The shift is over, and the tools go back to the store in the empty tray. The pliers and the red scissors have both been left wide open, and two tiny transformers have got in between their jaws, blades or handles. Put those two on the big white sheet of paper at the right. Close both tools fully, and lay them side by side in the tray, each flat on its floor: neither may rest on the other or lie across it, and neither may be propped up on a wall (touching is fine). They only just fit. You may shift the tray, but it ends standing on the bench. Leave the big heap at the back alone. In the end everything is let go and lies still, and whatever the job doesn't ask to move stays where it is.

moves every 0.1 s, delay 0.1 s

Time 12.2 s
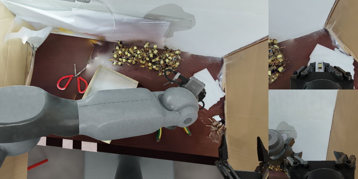C583 R571619236509518598600500491090e581547092 L565676278549579538576483438022e446586243

L482477480501514505500
L480486471501521507500
L478495470501523508500
L479497473502522508500
L479497474502522507500
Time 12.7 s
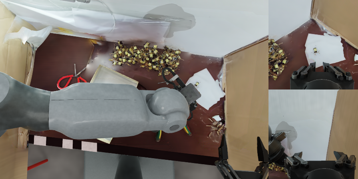C583 R571619236509518598600500491090e581547092 L555669266549584524555491417022e437575249

L478498474502523506500
L475498475503523505500e497458516
L474498474503523505500e500455516
L470497474503524504500
L469497470501523503500
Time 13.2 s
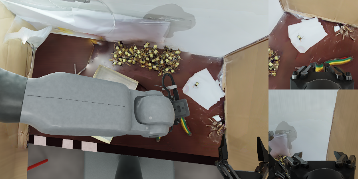C583 R571619236509518598600500491090e581547092 L544668252547588507517499401022e434559255

L472500474501517503500
L478501479501512502500e499480504
L487505486500508501500e503488503
L492508494501505501500
L497506498
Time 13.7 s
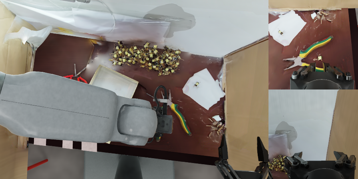C583 R571619236509518598600500491090e581547092 L534669241545589497492501400022e432549257

L499503499
hold
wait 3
L507507498500496500507
L514512498500491500507
L515515496499492500505
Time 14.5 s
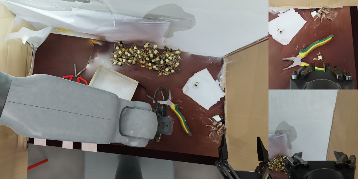C583 R571619236509518598600500491090e581547092 L535672241544590499496501400026e433552257

L511515499500494500500
L507512502500496500500
L505508501
L504505502
L503504501
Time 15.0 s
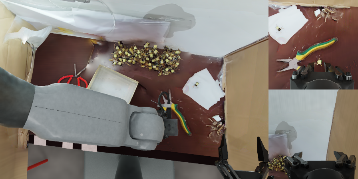C583 R571619236509518598600500491090e581547092 L539678240544590502503501400029e437559255

L502502500500500500479
L501501500500500500479
L500500499500501500487
hold
hold
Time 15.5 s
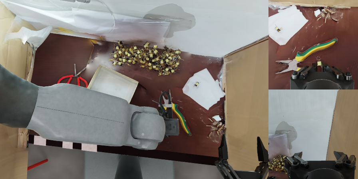C583 R571619236509518598600500491090e581547092 L540678240545589502503501400013e437560255

hold
L499500501500500500504
L500484504502502499500
L502468507503505498500
L518473516506513494500
L532486524508520490500
L534496529509520490500
